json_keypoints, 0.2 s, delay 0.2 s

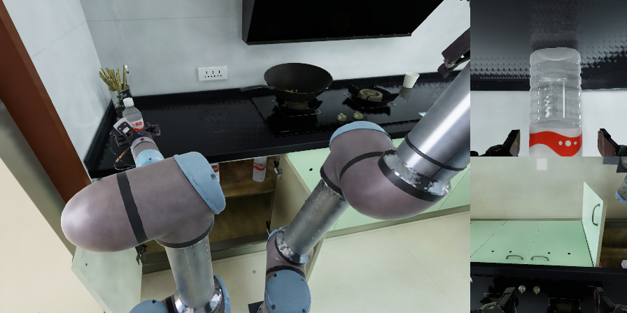R 151 -542 414, 49 -12 -86, 6 99 -11, 88. L 606 217 102, 96 27 -11, -27 96 0, 87. Camera -252 13 583, 77 -16 -61, -20 -98 0
{"right": {"points": [92.0, -527.7, 517.6, 147.6, -595.7, 419.7, 153.7, -488.9, 408.1]}, "left": {"points": [491.3, 184.0, 115.3, 591.4, 268.1, 101.9, 620.6, 165.3, 101.4]}}

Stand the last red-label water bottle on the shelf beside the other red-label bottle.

{"left": {"points": [508.0, 188.4, 116.8, 613.1, 253.3, 99.9, 631.4, 188.7, 99.4]}}
